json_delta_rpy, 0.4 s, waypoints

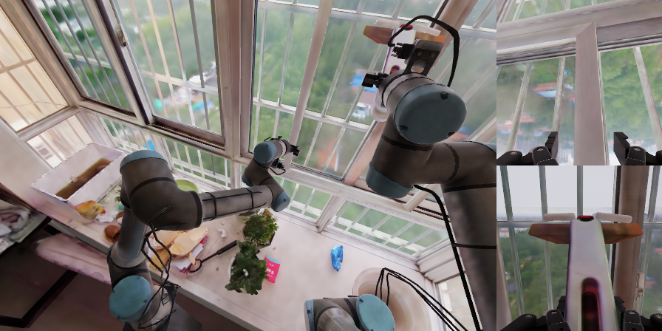R 428 -311 1198, 92 -32 -24, -33 -94 0, 51. L 648 -153 764, 74 -45 -50, 52 85 0, 64. Camera -112 27 1431, 67 2 -74, 6 -100 3

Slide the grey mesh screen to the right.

{"right": {"position": {"x": -0.2, "y": 0.0, "z": 0.1}, "grip": 0.12}, "left": {"position": {"x": 18.6, "y": -7.7, "z": -1.0}, "rotation": {"roll": 0.4, "pitch": 0.1, "yaw": -0.1}, "grip": 0.72}}
